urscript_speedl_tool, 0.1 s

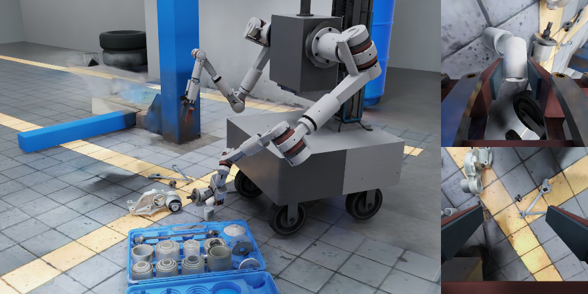R -174 620 2086, -26 96 -10, -32 1 95, 78. L -27 874 1738, -13 72 68, -40 -67 63, 30. Camera 980, 0 34 94, 100 0 0

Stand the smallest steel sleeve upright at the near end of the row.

speedl(in_tool([0.000, 0.000, 0.000, 0.00, 0.00, 0.00]), a=5) # right
rq_move(0) # right
speedl(in_tool([-0.075, 0.011, -0.001, -0.04, -0.20, -1.05]), a=5) # left
rq_move(193) # left
